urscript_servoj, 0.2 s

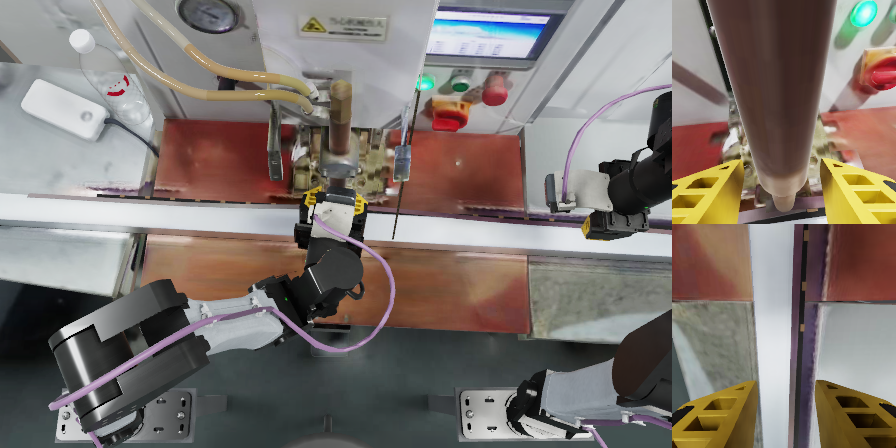R joints -19 96 82 -78 -7 -107, 282 -387 134, 1 13 -99, 100 -5 0, 31. L joints -61 111 47 44 -50 -16, 325 -17 96, 96 -15 -22, -16 -99 -2, 46. Camera 37 -8 877, 30 -1 -95, 0 -100 1
servoj([-0.3372, 1.6766, 1.4365, -1.3670, -0.1259, -1.8591]) # right
rq_move(169) # right
servoj([-1.0651, 1.9410, 0.8161, 0.7609, -0.8773, -0.2716]) # left
rq_move(130) # left

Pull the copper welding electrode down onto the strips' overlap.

rq_move(166) # right
rq_move(151) # left
